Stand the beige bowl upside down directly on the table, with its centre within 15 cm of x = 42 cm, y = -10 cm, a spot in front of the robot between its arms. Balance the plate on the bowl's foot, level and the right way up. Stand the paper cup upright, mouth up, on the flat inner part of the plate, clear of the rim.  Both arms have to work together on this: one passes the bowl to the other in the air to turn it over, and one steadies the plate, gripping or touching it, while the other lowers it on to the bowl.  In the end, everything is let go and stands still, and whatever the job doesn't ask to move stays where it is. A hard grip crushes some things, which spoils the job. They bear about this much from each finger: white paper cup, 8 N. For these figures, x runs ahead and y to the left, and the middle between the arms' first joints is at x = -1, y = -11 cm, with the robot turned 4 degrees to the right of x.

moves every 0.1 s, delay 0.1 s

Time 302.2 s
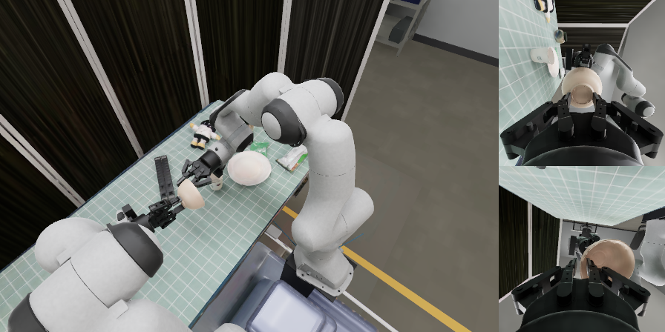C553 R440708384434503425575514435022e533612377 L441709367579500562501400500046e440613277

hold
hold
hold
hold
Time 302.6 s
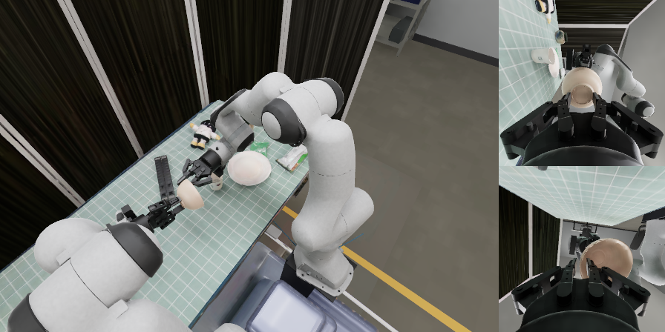C553 R440708384434503425575514435022e534612378 L441709367579500562501400500046e440613277

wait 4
R510500511
R520500522
R526499529
R526504526496503495500 L499506499496500506490
R523510520493505490500 L498512497491500512490
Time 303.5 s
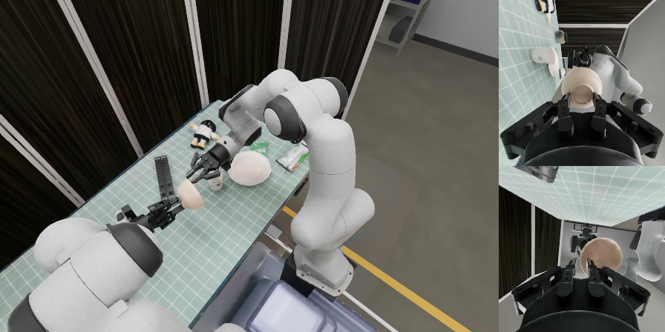C553 R449708394433503426574510433022e536613380 L441711367579503561503400501046e441612276

R516508513495504492500 L499508497492500511490
R518508514495505492500 L501506497492500510490
R520510517493506489500 L499514496490500512490
R518508514495505492500 L499511497492500510490
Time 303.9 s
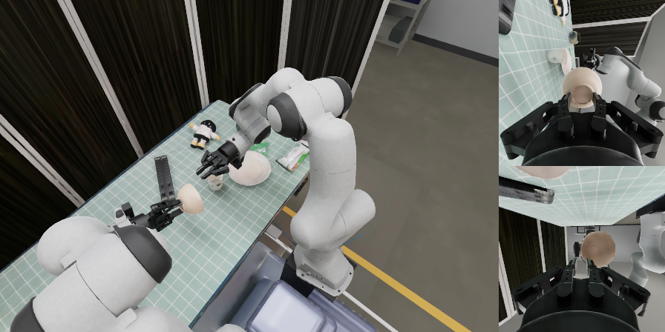C553 R456712400429506430570496428022e539613381 L440715366577522560518402513046e446609274

R519507514495504492500 L501506497493500509490
R519509516493505489500 L498513495491499512490
R517508515495505492500 L498510496492499510490
R519507515494505492500 L501506497493500509490
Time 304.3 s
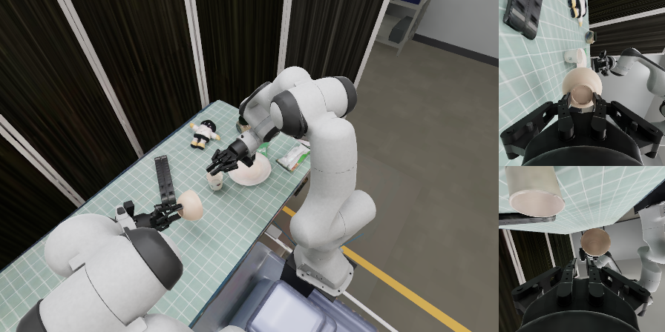C553 R465716408424511436561479424022e541613383 L439719365572542556534409525046e451606272

R520511515492505489500 L498512495491500512490
R516509514496504492500 L498511497492499510490
R519508515495505492500 L502506498492499509490
R520510517493506489500 L498512495490500512490
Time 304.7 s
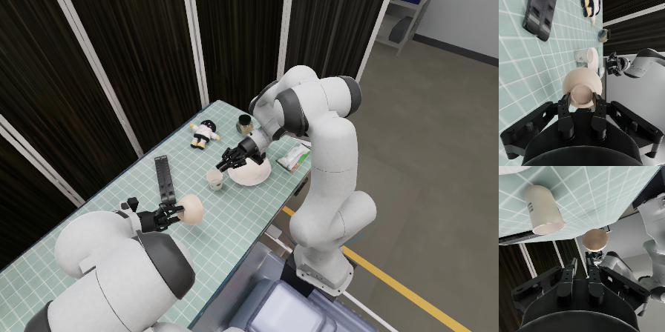C553 R472720413422515440552464423022e544614384 L438724363565557550546418535046e456604270

R517509515495504492500 L498510496492500510490
R518508515495504492500 L501506498493500509490
R519511517492505489500 L497512494491499512490
R517509515495505492500 L498509495492499510490
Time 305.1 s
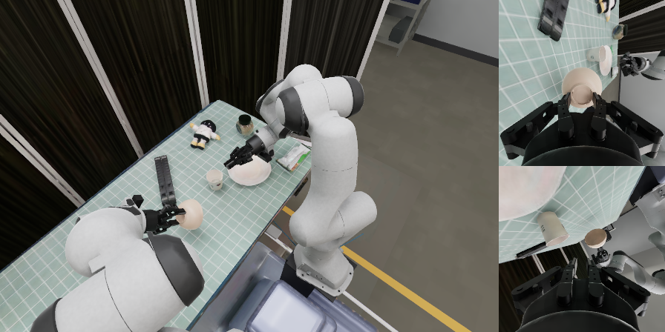C553 R481725420420523444539449423022e545614385 L436729361554573541558432544046e459602269

R519507515495505493500 L501507497493500510490
R520511517493505489500 L496511495491500512490
R517509515495504491500 L497509496492499510490
R518508515495504492500 L501507497493499509490
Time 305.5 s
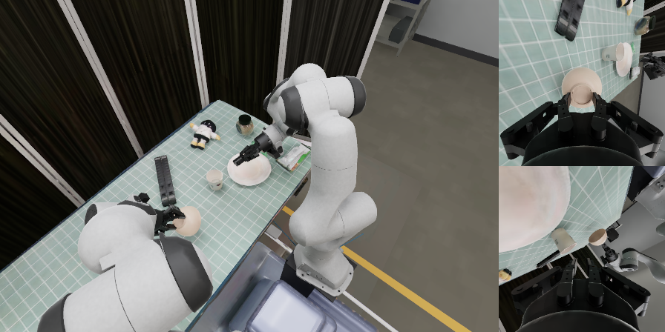C553 R489728427419528448527439425022e547615387 L437733361543584532567446551046e462602269

R520511516492506489500 L496510494491499512490
R518509515495504492500 L498509495492500510490
R518507515495504493500 L501508498493500510490
R520511517493506489500 L495510496491499513490
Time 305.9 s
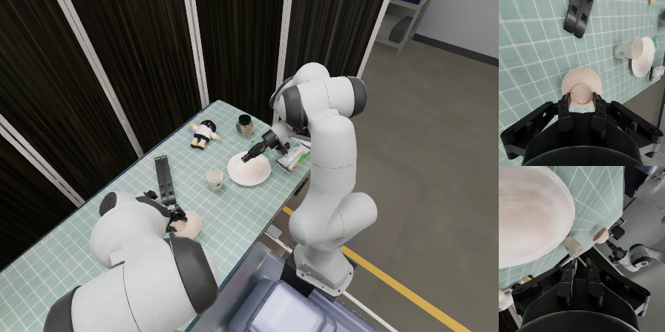C553 R496732432420534451513430430022e548616389 L436736359531592523573461556046e463602270

R517509515495504491500 L496510495492499511490
R518508514495504492500 L499509498493500510490
R520511517492506489500 L495510496491500512490
R518510516495505492500 L496509496492499510490
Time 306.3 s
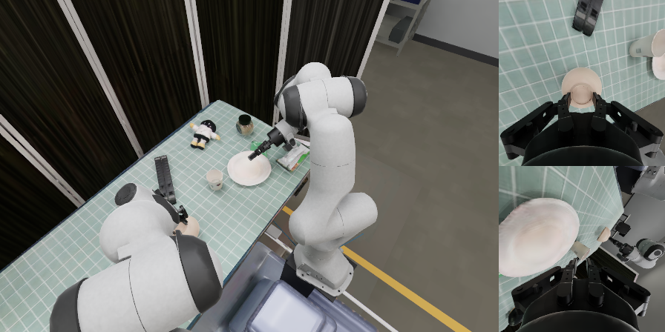C553 R505736439422542454495423437022e549618391 L434741357515598510578482559046e464602272

R518508515495504493500 L499508498493499510490
R520511516492505489500 L495510496492500512490
R518509515495504491500 L495509497493500511490
R517508515495504492500 L501503502498499504490
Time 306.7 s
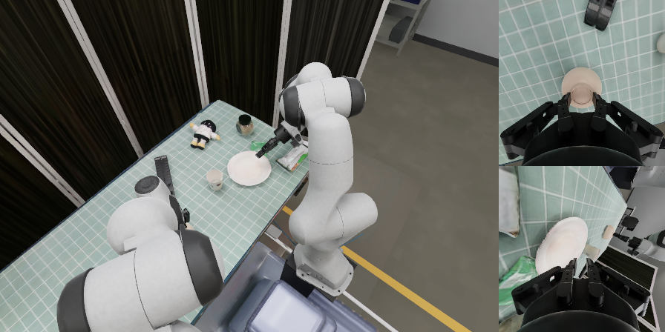C553 R513740446424548455482419444022e549621394 L433745355500600499580501560046e464603274

R520511516492506489500 L498498501
R518509516495504492500 L498498498
R515508514495503493500
R515509512494504492500 L502499500
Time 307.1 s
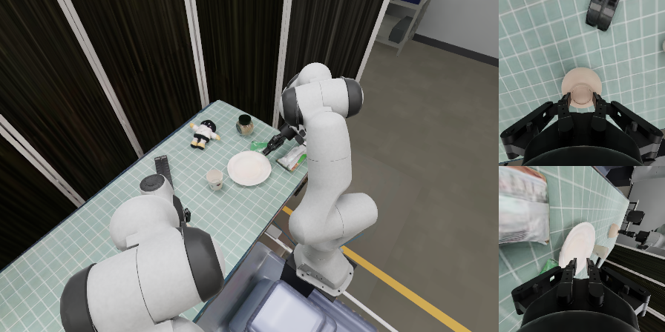C553 R519744451427553456469418452022e549624397 L433745356500600499579501561046e464604275

R517510515495504491500
R510506508497503496500
R507504506498502497500
R507505506497503496500
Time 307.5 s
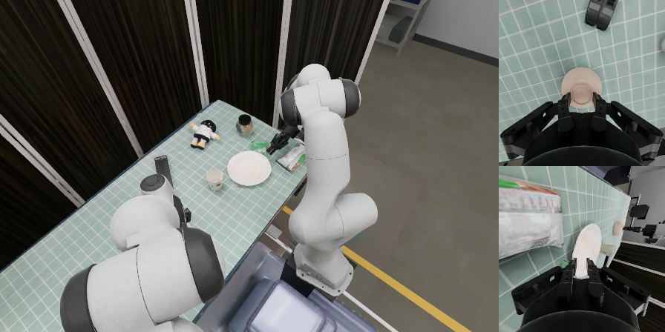C553 R524747455431557456459419459022e549627400 L433745356500600499579500561046e465604275

R508506508497502495500
R506505506498501497500
R505503505498501498500
R506503504498502498500
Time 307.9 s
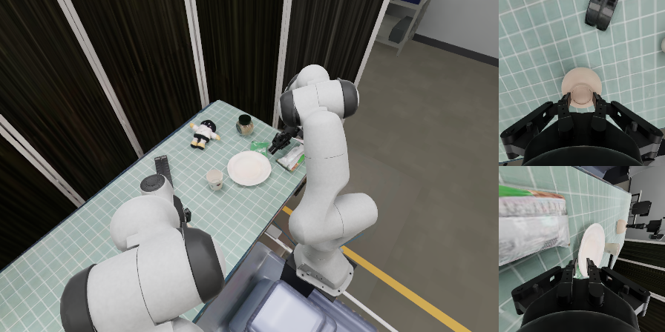C553 R527749457433559456453420463022e549629401 L433745356500600499579500561046e465604275

R506503505498502497500
R505503505499501497500
R503502504
R501502501
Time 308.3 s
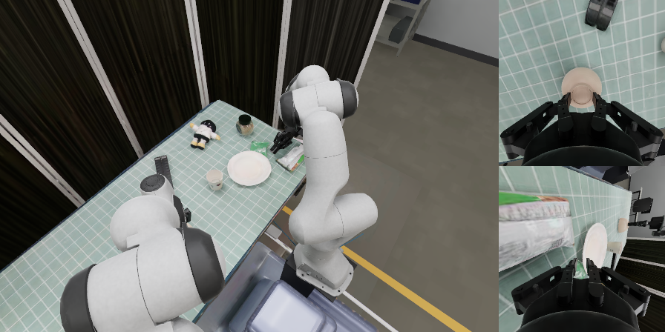C553 R529750459434561456450421466022e549630402 L433745356500600499579500561046e465604275

R501501500
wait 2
L500503500
L500506500
L500506500
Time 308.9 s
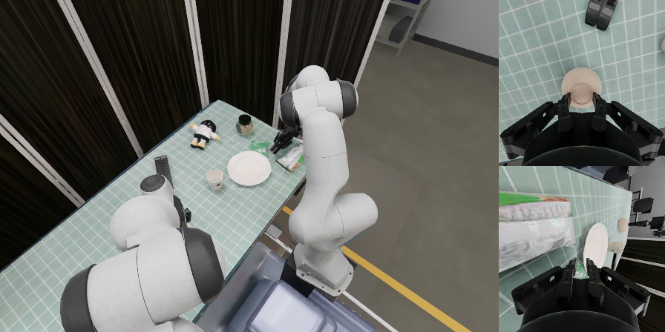C553 R529750459434561456450421466022e549630402 L433745355500600499579500561046e464604276

L500507501
L500507501
L499507501
L499507501
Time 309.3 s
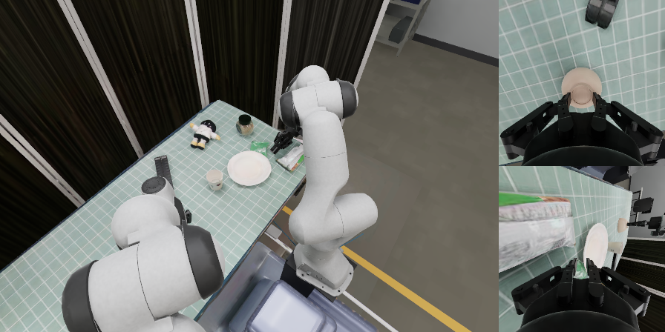C553 R529750459434561456450421466022e549630402 L433747356500600500579500561046e464605277

L500500500
hold
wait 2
R497504500499501499500 L500500500500500500517
R493509499 L500500500500500500517
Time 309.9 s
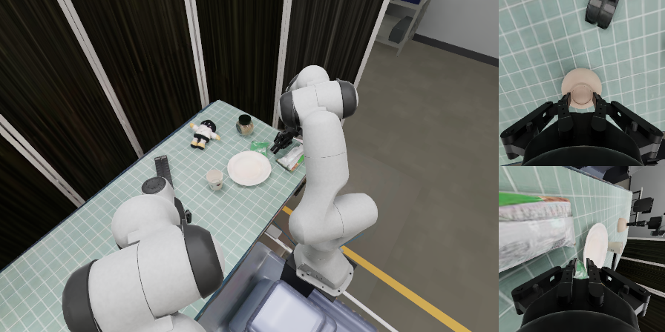C553 R529750459434561456449421466022e549631402 L433747356500600500579500561046e464605277

R488512495 L500500500500500500517
R486512492 L500500500500500500511
R486507491 L500490500
R487503491 L500480500
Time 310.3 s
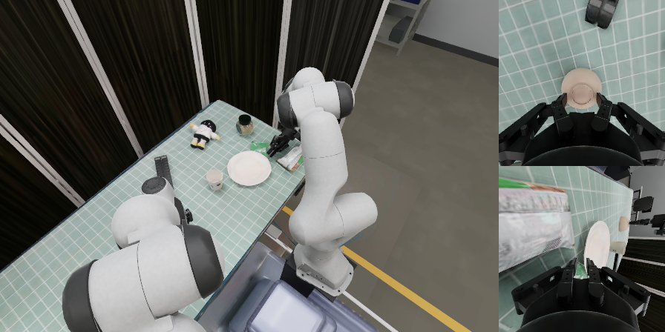C553 R524755457434561456449421467022e547631402 L433747356500600500579500561063e464604275

R487501491 L498475498501500499500
R488501492 L495479496502500497500
R493501496500501500478 L490488491506500492500
R499500499500501500478 L488491489509500488500
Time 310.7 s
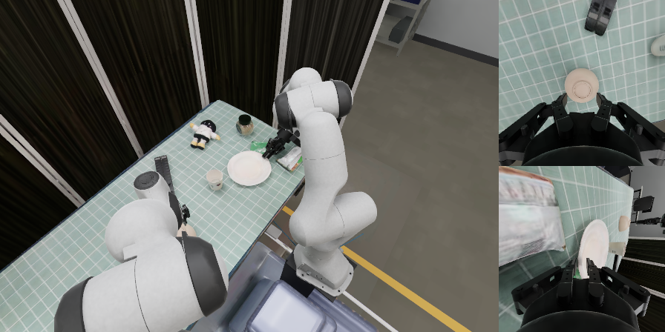C553 R519755454434561456449421467018e545629401 L431738355505600504579494561062e466601269

R502500500500500500482 L486491487511500486500
R501500500500500500492 L487491489511500486500
R500494499496500506494 L487491490511500487500
R500487499492500512494 L486492489510501487500
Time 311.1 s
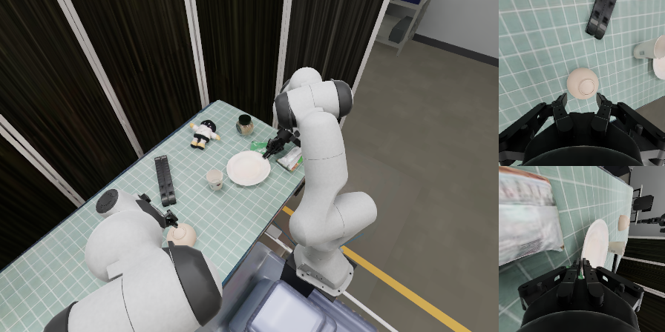C553 R519754453433559455451419468006e547630402 L425734350524595519575469559062e464600264

R501476501489500517494 L486492489510501487500
R502474503491500514500 L487492491510500488500
R499480502494500509500 L491496495506500492500
R497483501496500506500 L497500498502500497500
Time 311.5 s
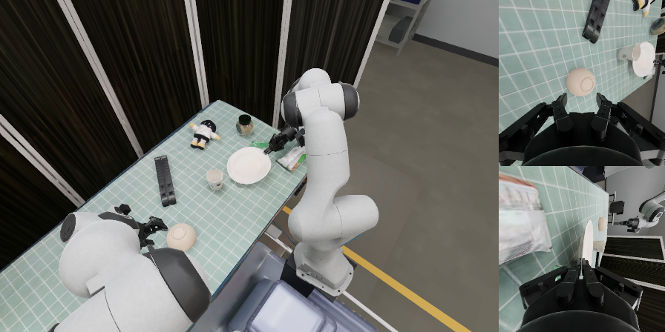C553 R520745453423539450467408479003e552634405 L421731346538587530569451553062e462600262

R498485500496500505500 L500501502
R501484501497500505497
R501487502498500504497
R499490500498500503497
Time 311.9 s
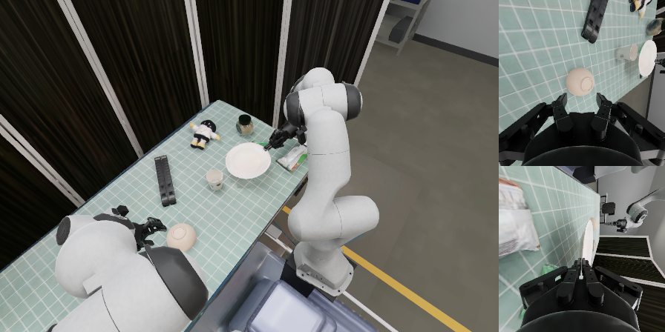C553 R520738454420531448474405483003e554634405 L420731346540586531568450553062e461600263

R498492500498500503497
R500491501498500503497
R501491501498500503497
R500492501498500502497
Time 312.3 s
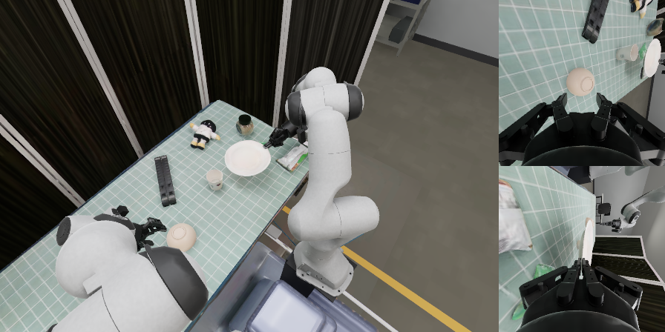C553 R519735454419527447477404486003e555634406 L420731346539587531568450553062e461600263

R499494500
R499497500
hold
hold
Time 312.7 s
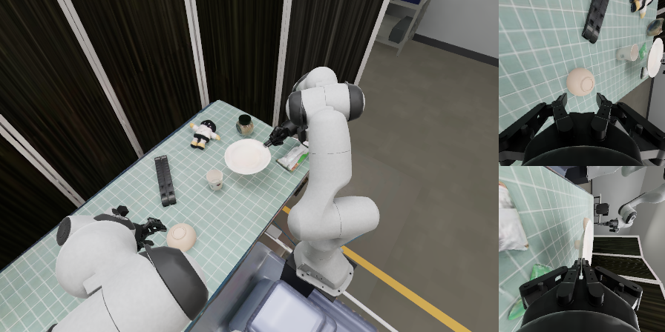C553 R519734454419526447478403487003e556633405 L420731346539587531568450553062e461600263

hold
R492493489 L496500498503500496474
R483488479500499501497 L493500495506500492474
R477486472 L489500493508501490477
R477490473 L489500493508501490487
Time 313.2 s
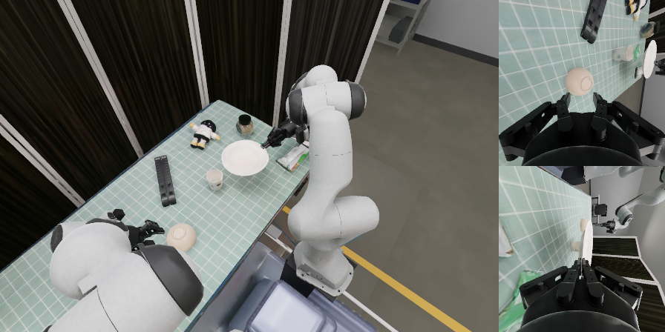C553 R513730447420525446479403487003e554629401 L418731343547581536564441550040e458601264

R478493473 L492499496508501490500
R479494474 L491499495508500490500
R478496474500499500497 L490499494507500490500
R478499473 L491498495508501490500
